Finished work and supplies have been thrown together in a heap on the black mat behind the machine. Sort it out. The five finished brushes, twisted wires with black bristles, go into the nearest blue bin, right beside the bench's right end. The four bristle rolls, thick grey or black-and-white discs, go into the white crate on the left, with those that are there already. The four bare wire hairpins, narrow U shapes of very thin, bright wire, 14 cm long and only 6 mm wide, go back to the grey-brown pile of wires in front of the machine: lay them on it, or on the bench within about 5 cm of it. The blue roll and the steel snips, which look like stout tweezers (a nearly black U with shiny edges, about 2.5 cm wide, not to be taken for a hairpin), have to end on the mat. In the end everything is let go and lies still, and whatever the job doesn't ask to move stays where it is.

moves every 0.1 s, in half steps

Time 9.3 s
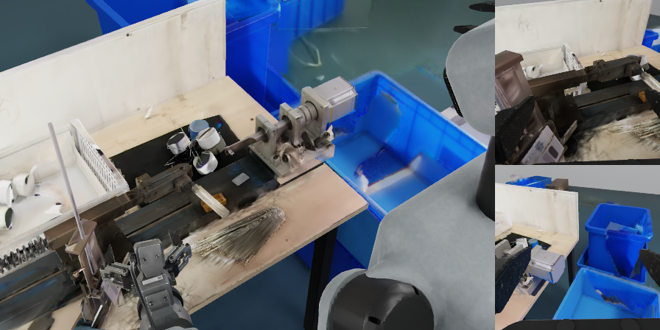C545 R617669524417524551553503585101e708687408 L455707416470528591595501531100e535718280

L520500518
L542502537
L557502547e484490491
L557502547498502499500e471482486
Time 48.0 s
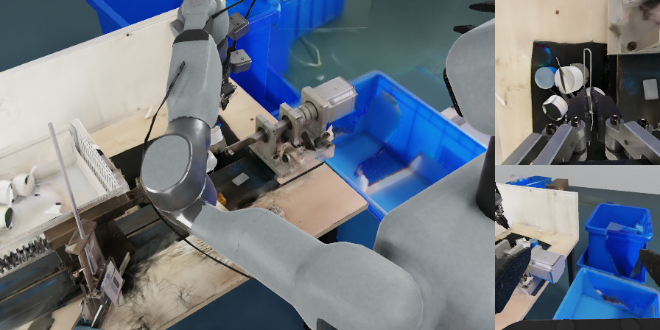C545 R617669524417524551553503585101e708687408 L494722512508596526558517420004e478664403

L530480446475506499497e504430509
L518482445474506503497
L524486444481504503497
L520486445486502504497
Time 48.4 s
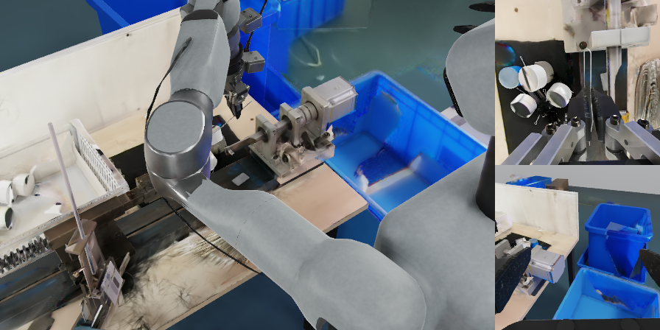C545 R617669524417524551553503585101e708687408 L502719501511599510555502416004e478648403

L519490439488502505497
L505492433487502509497e513372475
L503496430487502509497
L512498435488504505497
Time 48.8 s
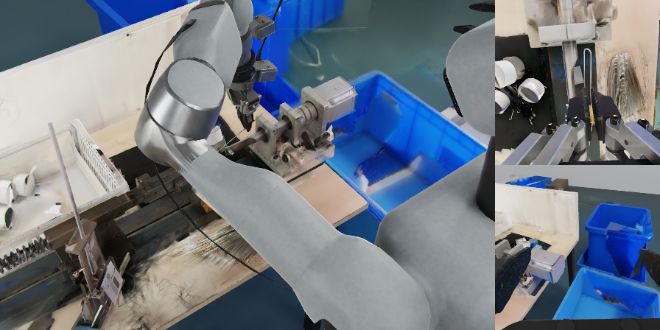C545 R617669524417524551553503585101e708687408 L507717487510599501554496416004e480626398

L520500435487504503497
L522502436489502501497e519440483
L518506436489504503497
L517510434487506503497
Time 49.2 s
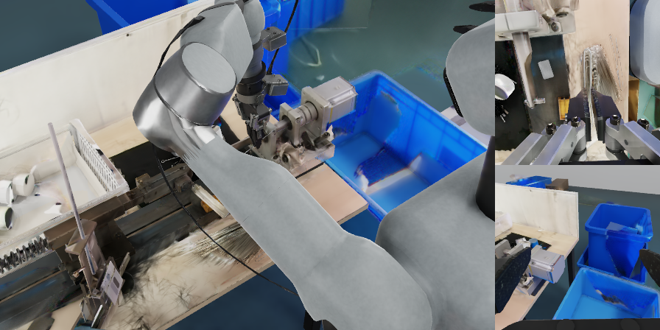C545 R617669524417524551553503585101e708687408 L512718474510599493552488415004e482617394

L522516436485504500497
L520520437484504499497e521468498
L515528440484504499497e524474505
L512534443483504501497
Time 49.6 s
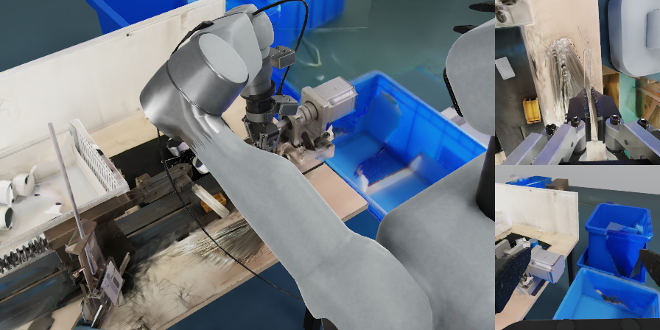C545 R617669524417524551553503585101e708687408 L516723461511598481550478416004e485612395

L511542447483504501497
L514548452484506499497
L510558457482506499497e526510532
L508562463482504499497e532514540
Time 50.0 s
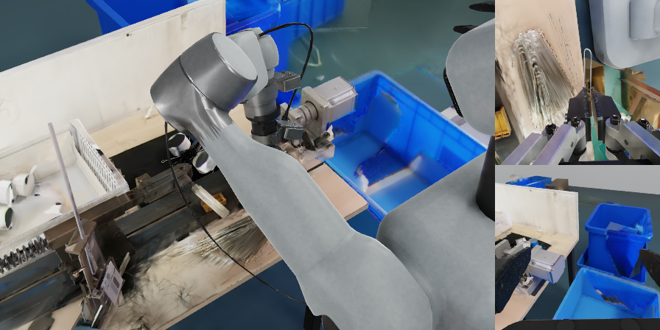C545 R617669524417524551553503585101e708687408 L519733451511594468547467418004e488615399

L499566473483504501497
L498566477484504499497
L499568483490502499497
L499570487
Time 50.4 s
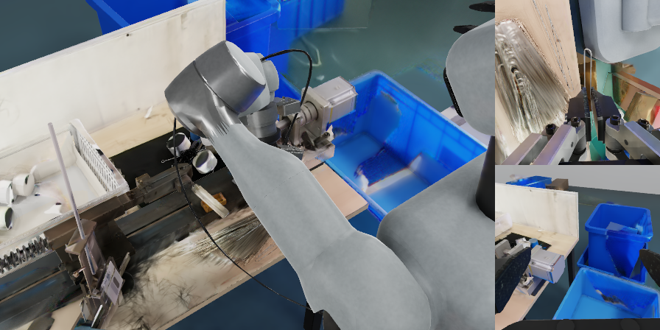C545 R617669524417524551553503585101e708687408 L519746447510591460545460420004e491622406

L499564489
L498554491
L498544493
L499526498
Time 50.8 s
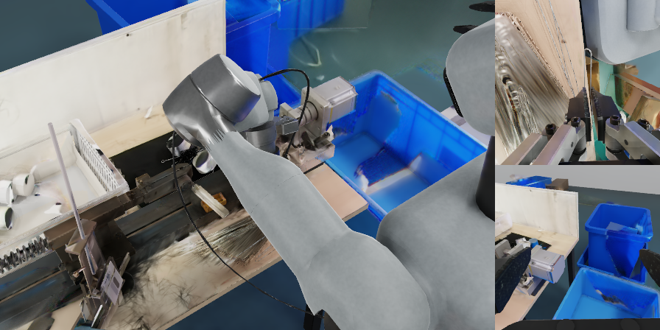C545 R617669524417524551553503585101e708687408 L519756445511591460545459421004e489629408

L498520499
L496522501
L496524499
L498520499
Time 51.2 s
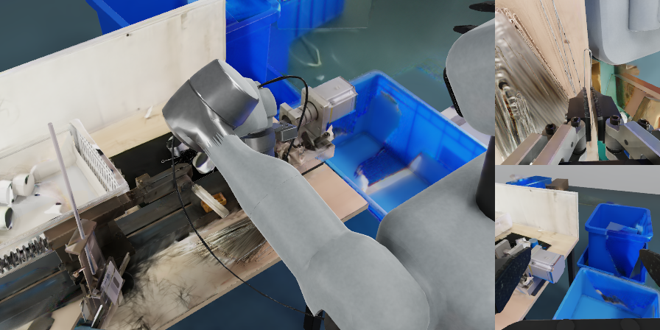C545 R617669524417524551553503585101e708687408 L518760444511591460545459421004e489631408

L498518501
L498516501
L498516501
L499516502
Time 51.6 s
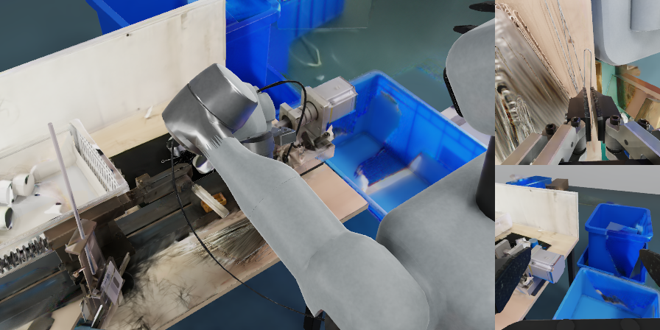C545 R617669524417524551553503585101e708687408 L518762444511591460546459421004e488633409

L499510502
L499504502
hold
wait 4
L497510503
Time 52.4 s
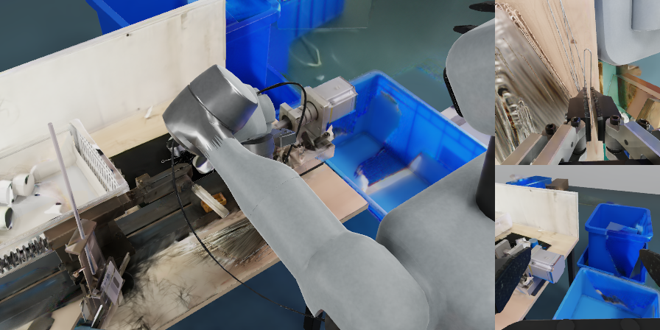C545 R617669524417524551553503585101e708687408 L518764445511591460545460420004e489634409

L496518507
L497512503500500500514
L500502500500500500513
L500492500500500500510
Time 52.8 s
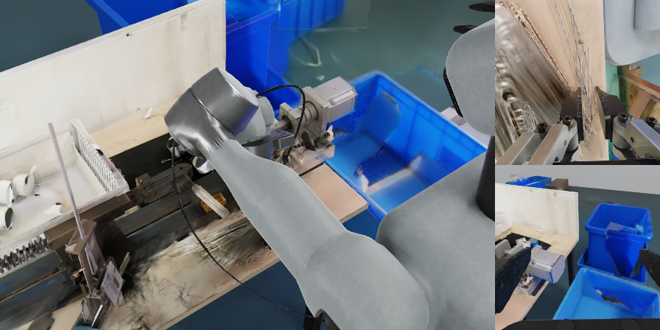C545 R617669524417524551553503585101e708687408 L517765445510591460545460420014e489635409

L500486500
L500438500
L500396500
L494378515
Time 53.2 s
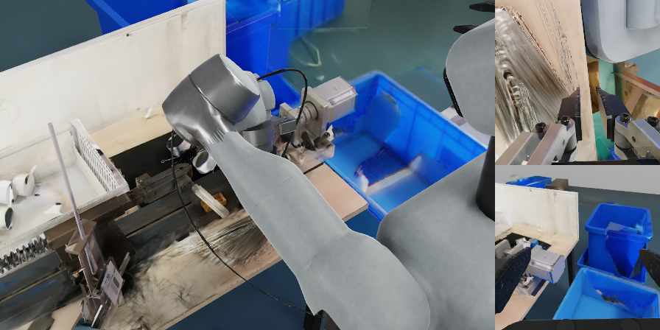C545 R617669524417524551553503585101e708687408 L517752445510591459545459421015e489627406

L492384523504498499500
L490412528515486500513
L490438526523474498513
L492450521524470496521
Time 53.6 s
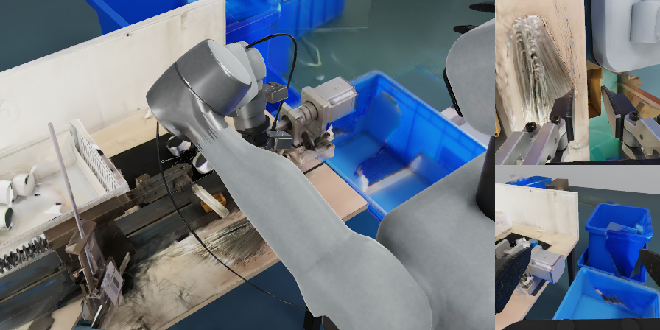C545 R617669524417524551553503585101e708687408 L515736451515595472555468423029e486615397

L493448523524470496514e479450436
L492448529526470497520e499438444
L481448530525472501514
L480448528523472500520
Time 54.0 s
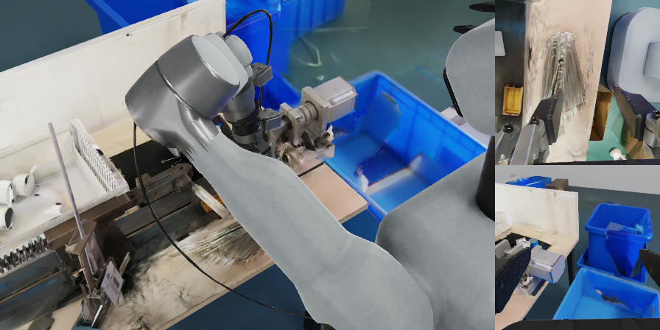C545 R617669524417524551553503585101e708687408 L513726459521598494571481432052e482606384

L487448530523470498514e501454444
L486448529523470498520e503456445
L482450528525470499514
L489470516515484500508
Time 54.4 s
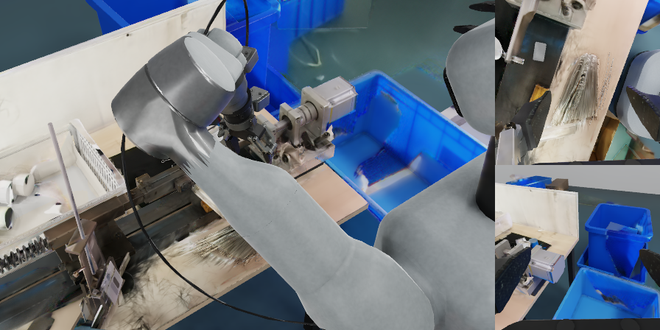C545 R617669524417524551553503585101e708687408 L509716467521597515584490446073e482599374

L502490499e507488491
L505498497e510490503
hold
hold
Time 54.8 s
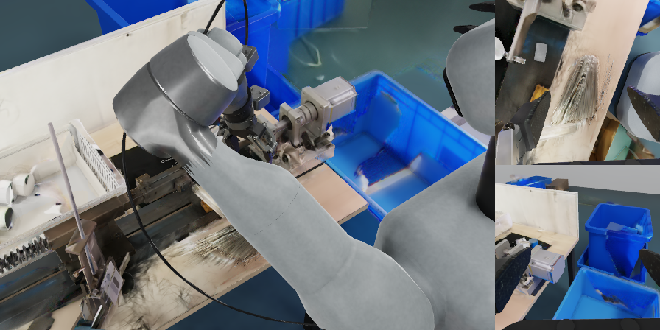C545 R617669524417524551553503585101e708687408 L509716466521597516584491446074e482598374

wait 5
L485504523501488496500
L469506550504478493500
L456510560505470491500e508510531
L456512560505466491500e515504533
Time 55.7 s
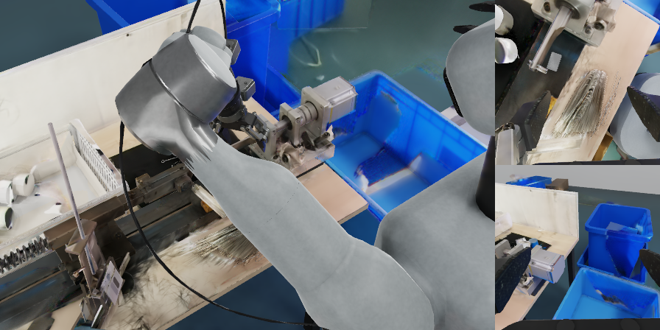C545 R617669524417524551553503585101e708687408 L505716476524594522591486461074e482600377

L450512559504466493500
L452512559505466491500
L456514560505464491500e510514532
L458518559505464491500e515512535
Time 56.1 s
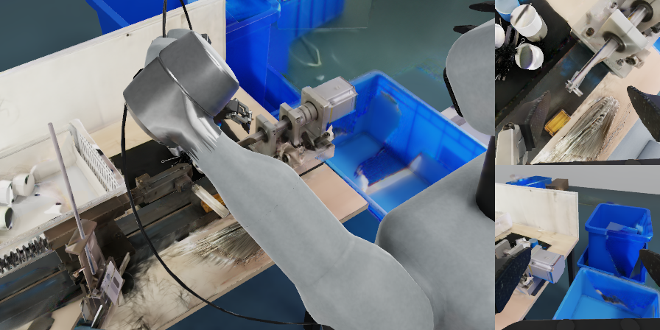C545 R617669524417524551553503585101e708687408 L497718489525591532597479485074e483604383

L457524556504466493500
L459530557505466491500
L465536557505466491500
L468540553505466491500
